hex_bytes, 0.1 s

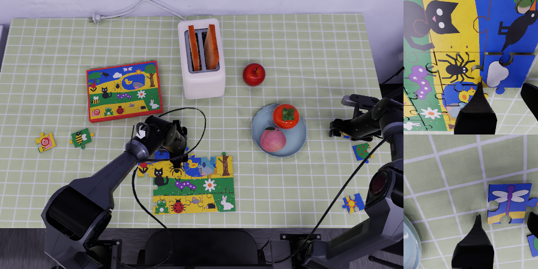R 465 837 215, -1 100 -1, 98 1 -18, 65. L -58 830 167, 20 98 1, -4 0 100, 55. Camera 848, 0 97 25, 100 0 0

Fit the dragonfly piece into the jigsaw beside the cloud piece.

8008008007FE8077F75988017FC802800800800833
